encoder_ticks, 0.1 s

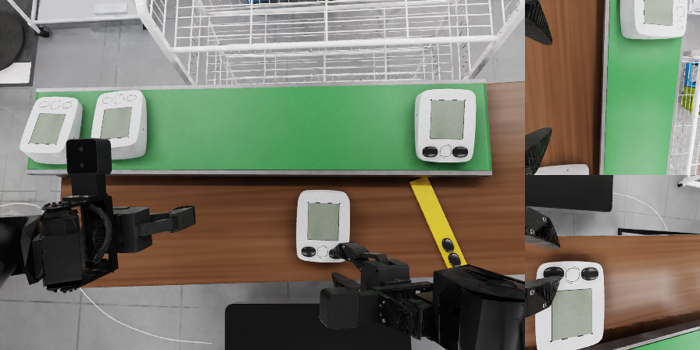R joints -51 -54 90 -137 -36 57 2, 302 -47 78, 25 45 -86, 97 -6 25, 36. L joints -58 75 -71 -119 138 41 55, 400 234 179, 30 -18 -94, -4 -98 17, 98. Camera 309 -12 905, 19 11 -98, -2 -99 -12
1465,1436,3072,486,1638,2695,2067,36,1386,2896,1244,691,3618,2511,2676,98

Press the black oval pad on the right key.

1461,1431,3060,468,1617,2714,2066,36,1386,2896,1244,691,3618,2511,2676,98
